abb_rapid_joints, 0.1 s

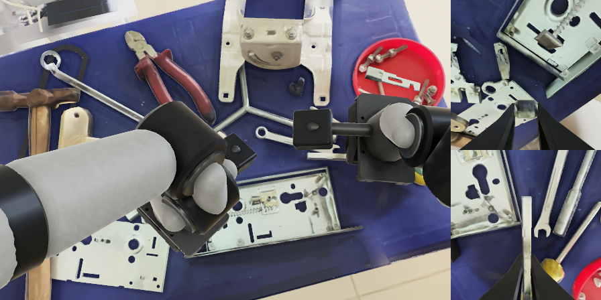R joints -46 39 -60 -99 -6 42 -60, 461 -93 56, 1 21 -98, 100 0 1, 7. L joints -86 14 -113 -73 110 55 4, 358 132 62, -15 14 -98, -66 -75 0, 20. Camera 292 30 674, 26 7 -96, 5 -100 -6
T_ROB_R: MoveAbsJ [-46.4,38.7,-60.2,-99.3,-5.6,42.0,-60.4], vmax, fine, tool0;
T_ROB_R: g_MoveTo 7.1;
T_ROB_L: MoveAbsJ [-85.9,13.9,-113.2,-72.5,109.8,54.8,3.9], vmax, fine, tool0;
T_ROB_L: g_MoveTo 20.4;

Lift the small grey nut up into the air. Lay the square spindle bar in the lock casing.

T_ROB_R: MoveAbsJ [-46.4,38.7,-60.2,-99.4,-5.5,42.2,-60.4], vmax, fine, tool0;
T_ROB_R: g_MoveTo 0.0;
T_ROB_L: MoveAbsJ [-86.2,14.5,-113.0,-72.7,109.4,54.6,2.7], vmax, fine, tool0;
T_ROB_L: g_MoveTo 0.0;
